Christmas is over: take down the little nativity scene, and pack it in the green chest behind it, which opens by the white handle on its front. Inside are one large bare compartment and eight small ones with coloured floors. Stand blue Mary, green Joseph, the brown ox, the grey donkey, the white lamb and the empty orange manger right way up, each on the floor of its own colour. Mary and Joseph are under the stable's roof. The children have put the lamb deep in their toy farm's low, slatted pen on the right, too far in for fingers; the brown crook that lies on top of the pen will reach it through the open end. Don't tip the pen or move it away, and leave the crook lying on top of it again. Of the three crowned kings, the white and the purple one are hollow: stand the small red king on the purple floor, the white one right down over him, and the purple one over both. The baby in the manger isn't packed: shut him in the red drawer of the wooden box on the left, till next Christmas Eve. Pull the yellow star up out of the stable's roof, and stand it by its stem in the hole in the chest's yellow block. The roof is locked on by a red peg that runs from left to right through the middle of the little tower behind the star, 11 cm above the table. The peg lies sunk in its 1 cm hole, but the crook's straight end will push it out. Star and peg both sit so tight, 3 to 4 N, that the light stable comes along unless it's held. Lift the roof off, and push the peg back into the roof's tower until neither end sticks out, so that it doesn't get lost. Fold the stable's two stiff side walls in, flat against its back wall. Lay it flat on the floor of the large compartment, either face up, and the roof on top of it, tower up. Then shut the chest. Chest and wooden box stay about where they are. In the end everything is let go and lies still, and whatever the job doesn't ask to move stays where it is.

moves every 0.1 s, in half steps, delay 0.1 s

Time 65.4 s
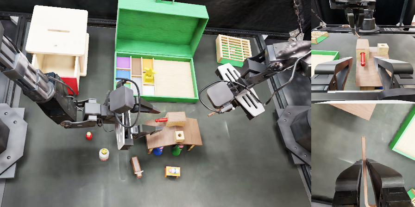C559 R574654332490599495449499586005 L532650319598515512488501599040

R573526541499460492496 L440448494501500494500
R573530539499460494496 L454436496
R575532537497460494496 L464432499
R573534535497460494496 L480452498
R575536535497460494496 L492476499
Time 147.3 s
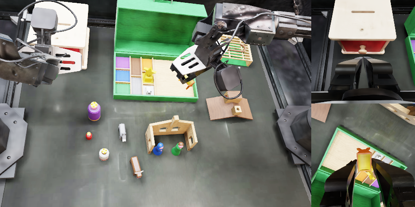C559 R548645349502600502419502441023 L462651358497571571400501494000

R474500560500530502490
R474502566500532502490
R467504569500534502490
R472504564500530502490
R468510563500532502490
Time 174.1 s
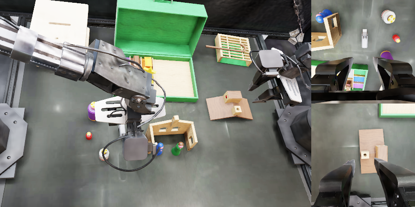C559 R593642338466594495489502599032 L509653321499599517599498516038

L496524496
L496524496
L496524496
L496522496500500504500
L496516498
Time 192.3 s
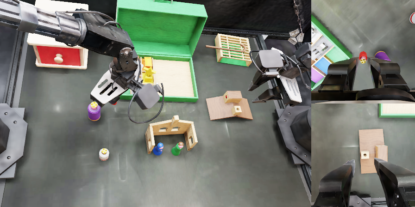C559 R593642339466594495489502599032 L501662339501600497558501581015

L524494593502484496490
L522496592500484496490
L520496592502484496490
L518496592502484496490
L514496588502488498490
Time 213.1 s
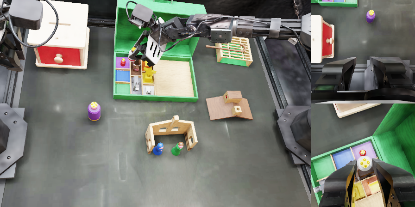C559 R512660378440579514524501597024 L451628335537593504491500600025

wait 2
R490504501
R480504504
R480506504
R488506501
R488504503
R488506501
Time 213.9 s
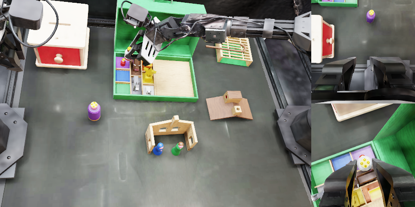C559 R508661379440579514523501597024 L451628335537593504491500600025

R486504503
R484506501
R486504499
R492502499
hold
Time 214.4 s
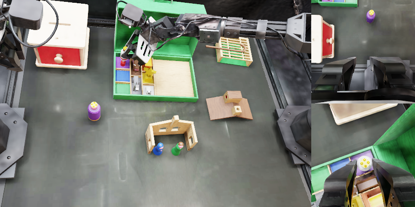C559 R505663380440579514523501597024 L451628335537593504491500600025

hold
R500500496
R500500496
hold
R501502494
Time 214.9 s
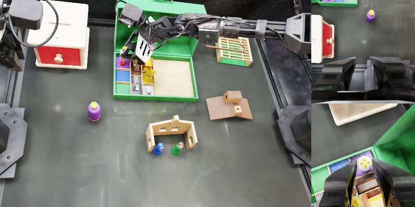C559 R505663380440579514524501597024 L451628335537593504491500600025

R501502492
R501502492
R501502492
R501502490
R501504490
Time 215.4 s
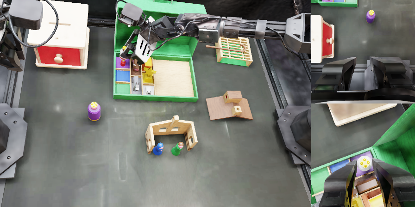C559 R505663380440579514524501597024 L451628335537593504491500600025

R501502490
R501504492
R501502494
hold
R500496500
R500496502
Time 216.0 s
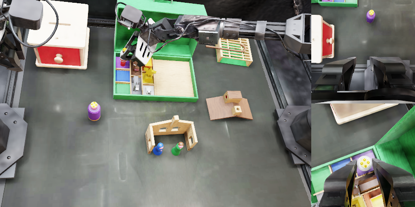C559 R505664379441579514524501597024 L451628335537593504491500600025

R500496502
R500494502
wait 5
R500510502
R500524504
R502524502
R504532502
R506542505
R504542502
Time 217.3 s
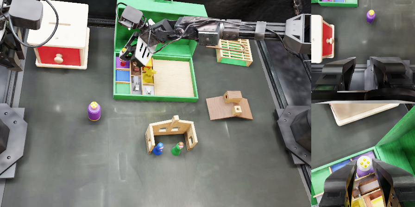C559 R505664379439578514524501597024 L451628335537593504491500600025

R504540502
R506542503
R506542503
R506540505
R506532503
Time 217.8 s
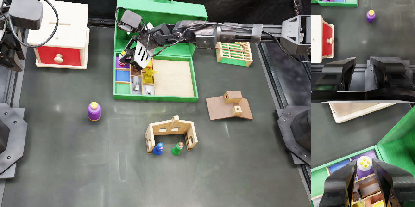C559 R504668379439578514524501597024 L451628335537593504491500600025

R506524503500500498490
R506520505
R506520503
R506520503
R506518505
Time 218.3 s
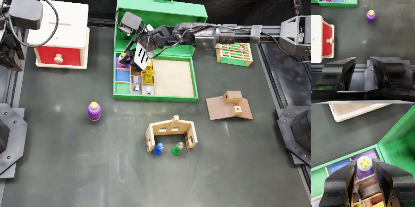C559 R504669379438578514524501597024 L451628335537593504491500600025

R504516504
R504516504
R504516502
R504512502
R502508502
R502506502
R502502502
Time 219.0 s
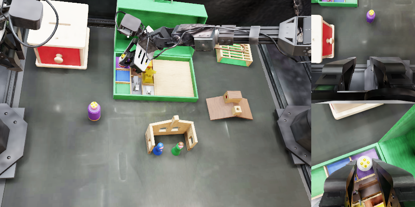C559 R505671379439578514524501597024 L451628335537593504491500600025

hold
hold
hold
R500500500498500500514
R500502502500500500510
R500500500500500500506
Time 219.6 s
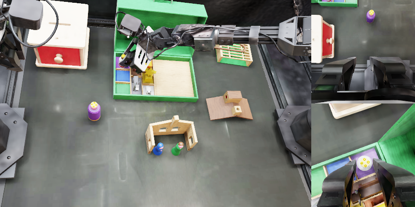C559 R505671379439578514524501597027 L451628335537593504491500600025

hold
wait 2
R518476496
R537454491
R545424486
R547408488
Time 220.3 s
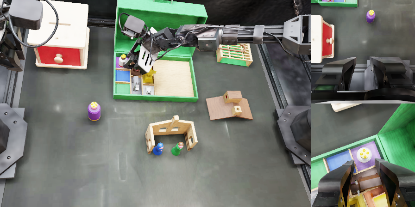C559 R509670378441580513524501597034 L451628335537593504491500600025

R531430495
R514458497
R504476476
R500476452
R489470427500494502500
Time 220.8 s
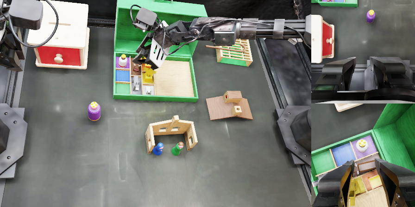C559 R515662376441579514525501597034 L451628335537593504491500600025

R476466409502488502500
R478470416500488502500
R473466419500490504514
R469460421499490506514
R467458423501490506508
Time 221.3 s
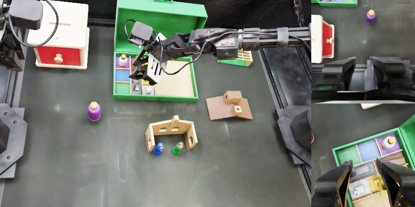C559 R512661362441580511520502598039 L451628335537593504491500600025

R466462416502488504500
R464462414502488504500
R468468417502488504500
R469478419502490502500
R470484429500492502500
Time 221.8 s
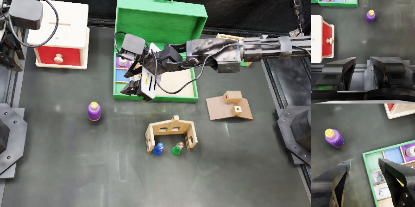C559 R506655346439579507513502599047 L451628335537593504491500600025

R474486437500492502500
R477488448500494502500
R482488458
R483496468
R480500478500496502500
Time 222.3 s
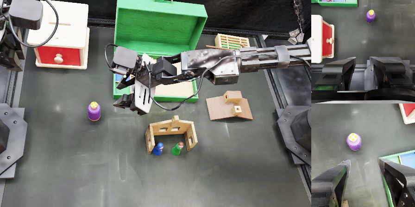C559 R502654335439579504509501600047 L451628335537593504491500600025

R480506482
R481504484
R482502482
R484502480
R484502478
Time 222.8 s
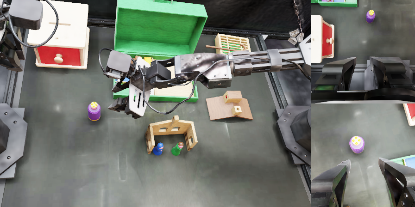C559 R499656334439579504509502600047 L451628335537593504491500600025

R488498481
R490492483
R491490487
R493490487
R493490487
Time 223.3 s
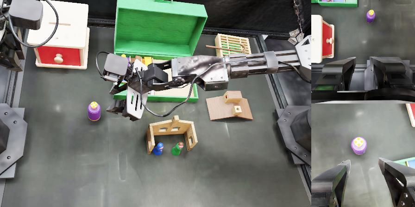C559 R498657333439579504508501600047 L451628335537593504491500600025

R495492487
R497496492
R498498496
hold
hold
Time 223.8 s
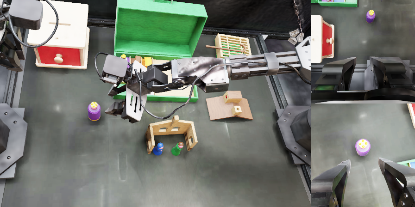C559 R497656331438579503507502600047 L451628335537593504491500600025

hold
R488516503
R473532506
R469542507
R471538509
R475528508
R483518508
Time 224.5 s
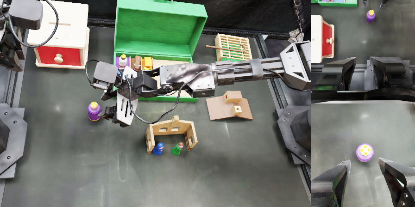C559 R492663331439579503507502600047 L451628335537593504491500600025

R485510509
R487510509
R489512509
R489512509
R489510509
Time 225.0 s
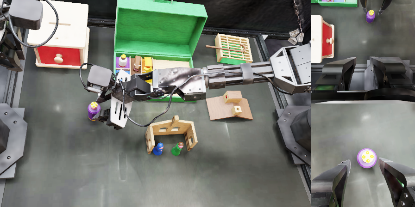C559 R489667330439579503507502600047 L451628335537593504491500600025

R487508509
R491508509
R495504510
R497498512
R499496512
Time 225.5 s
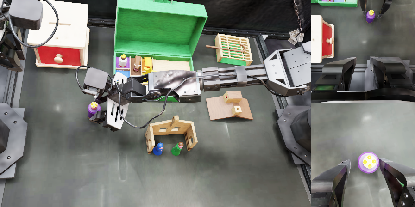C559 R487669330439579503507502600047 L451628335537593504491500600025

R501498512
R501496512
R501498510
R499498506
hold
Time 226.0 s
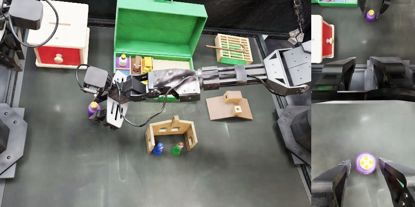C559 R487669332439579503507502600047 L451628335537593504491500600025

hold
hold
R500500500500498500474
R500498498502498500474
R500500500500500500485
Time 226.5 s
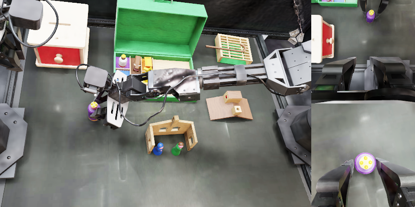C559 R487669332439579503507501600037 L451628335537593504491500600025

R500498500500500500489
R500500498500500500489
R500498500500500500489
R502470502
R502440502
R511430529500510502490
R519428552500520504490
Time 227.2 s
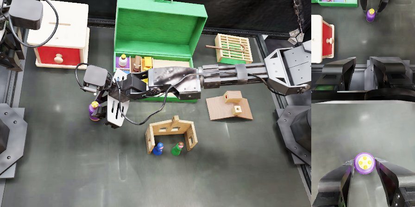C559 R488666332440580503507501600034 L451628335537593504491500600025

R526440571500524502490
R533456579500526500490
R537462580500526500490
R537464578500526500490
R527472551500518500490
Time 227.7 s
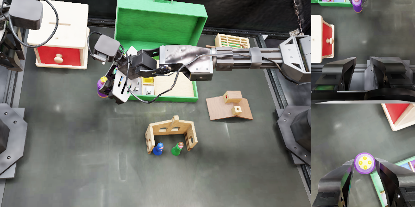C559 R493657347441580514525502597034 L451628335537593504491500600025

R527474551502518500490
R531472559502522500490
R536466570502526502490
R527472555500518500490
R529474557500518500490
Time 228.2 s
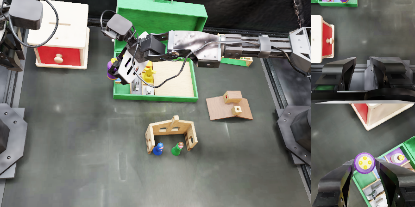C559 R499652360444580523541502591034 L451628335537593504491500600025

R533472559502522502490
R534468565502524502490
R524474546502516502490
R518484546502510500490
R510492541502506500490
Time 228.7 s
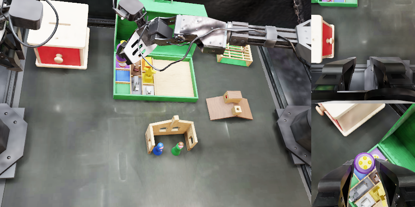C559 R504649372448579531553502585034 L451628335537593504491500600025

R508492541502506502490
R505492533
R502504518
R499510510
R498516504
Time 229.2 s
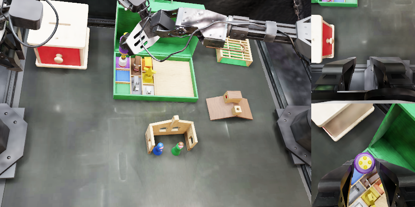C559 R505648378448579533557502582034 L451628335537593504491500600025

R500522504
R503530506
R505534509
R505536509
R506530505
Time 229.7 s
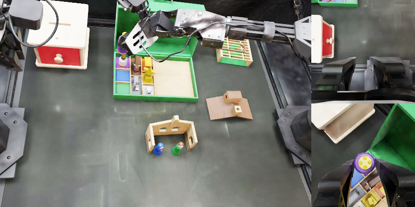C559 R504650379446577534556503583034 L451628335537593504491500600025

R506524503
R506520501
R506520501
R506520501
R506520501
R506516501
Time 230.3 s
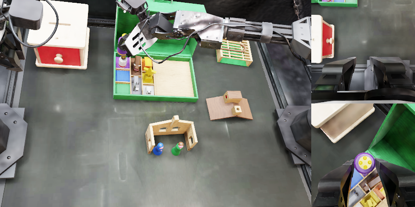C559 R504652380447578534556502583034 L451628335537593504491500600025

R504510500
hold
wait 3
R500500498
R504504496
R502504496
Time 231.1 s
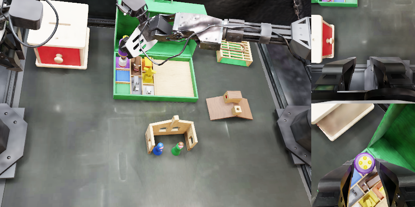C559 R505653380448579534556501583034 L451628335537593504491500600025

hold
R500496498
R498496498
R498494498
R500494498
R500494498
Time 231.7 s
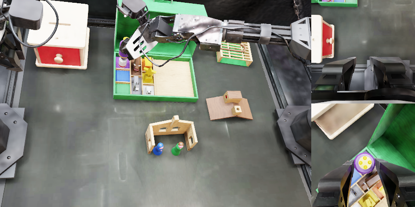C559 R505654380448579534556501583034 L451628335537593504491500600025

R498494500
R500494500
R500494500
R500494500
R500494502
R500494502
R500496500
R500496500
R500516498498500496490
R502536498499500492490
R498534500498500496490
R496532502
R496536500
R498546502
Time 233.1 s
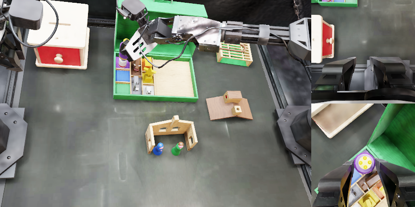C559 R506656380449579533556501583034 L451628335537593504491500600025

R498554500
R502558498
R504560498
R504560498
R502556500
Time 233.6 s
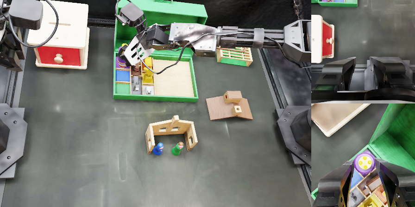C559 R505662379448579533556502583034 L451628335537593504491500600025

R504552500
R504550500
R504542500
R506534501
R506528501
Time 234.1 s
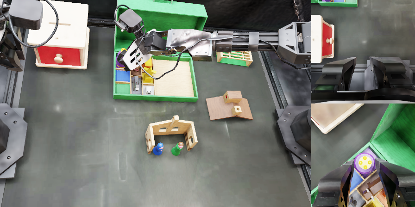C559 R505667379448579533556502583034 L451628335537593504491500600025

R506528501
R504526500
R504514500500500498490
R500500502500500502490
hold
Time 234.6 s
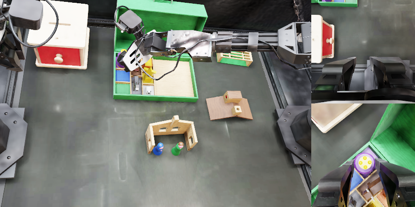C559 R505667379448579533556502583034 L451628335537593504491500600025

hold
hold
hold
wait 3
R502500502500500498518
R502498500500500500518
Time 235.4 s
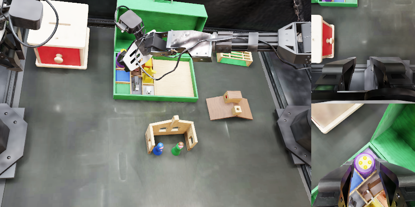C559 R505667379448579533556502583036 L451628335537593504491500600025

R502500502500500500513
R498496500
R496494500
R496494498
R496494498
R507478491
R520460484
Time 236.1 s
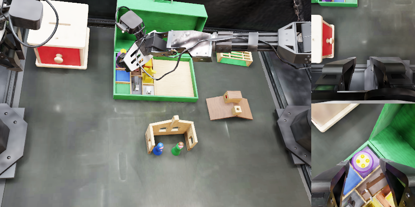C559 R506668380449579533556502583050 L451628335537593504491500600025

R530442475
R539432469
R537436465
R534444463
R521468474
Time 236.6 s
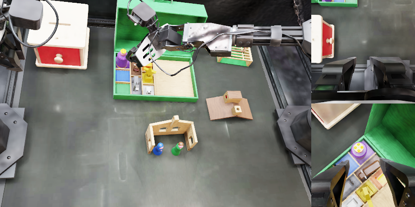C559 R513656376448579533556502583050 L451628335537593504491500600025

R510488483
R508496461
R512490433498498498500
R508490432
R511488427498496496500
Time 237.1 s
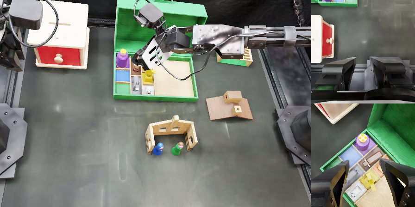C559 R516652370448579533556502583050 L451628335537593504491500600025

R515488427498498496500
R518486417498496498500
R512490433
R514490433498496498500
R519492429
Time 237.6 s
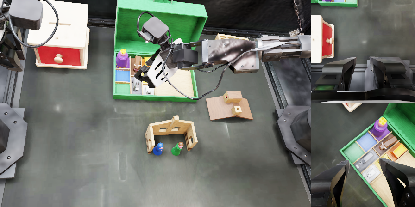C559 R518649355448580531554503584050 L451628335537593504491500600025

R520488415498496496500
R514494431
R514496431
R518494431498498498500
R522492418
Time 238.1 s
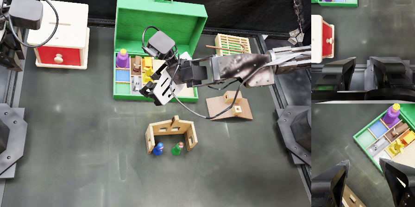C559 R521646341449581529553503585050 L451628335537593504491500600025

R516494433500496496500
R516498433500496496500
R520496432498496496500
R524494418498496496500
R518496433
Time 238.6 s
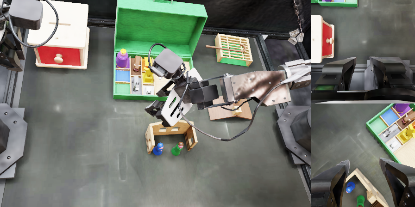C559 R525644327449582527552504586050 L451628335537593504491500600025

R520500434500496496477
R522500434500496496477
R525498420498494496487
R520500436
R526512438498494496500
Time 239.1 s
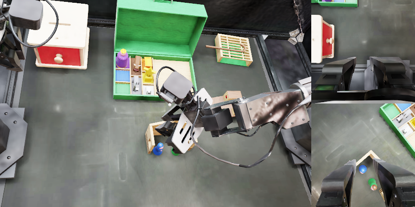C559 R529643312450583524549504587028 L451628335537593504491500600025

R534524441499494494500
R544532432499492492500
R546550462501490492500
R539558496501492492500
R531558517503494494500
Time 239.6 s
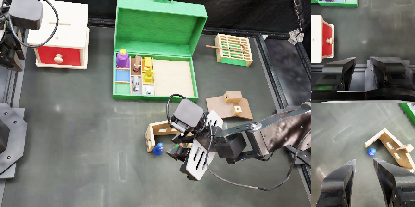C559 R537648301452585520543504590028 L451628335537593504491500600025

R522550524502496496500
R516538520
R506532517
R499528514
R499530514
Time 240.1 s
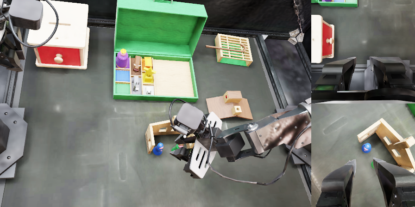C559 R540655303452586518540503591028 L451628335537593504491500600025

R499536514
R499540512503500494500
R499540514503500494500
R501540512503500494500
R503536512503500494500
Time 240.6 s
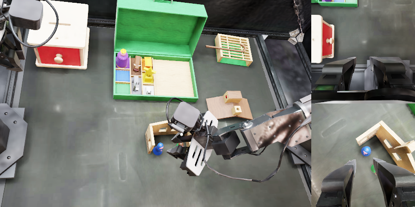C559 R538658305451585518540504591028 L451628335537593504491500600025

R503532508503500492500
R505528509503502494500
R505526507505500494500
R503524506505500494500
R505524507503502494500
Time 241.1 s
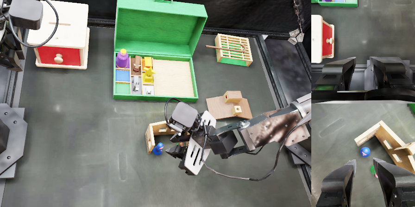C559 R538659306451586517540504592028 L451628335537593504491500600025

R506524505503502494500
R504518504
R504512504
R502506504
R502502502
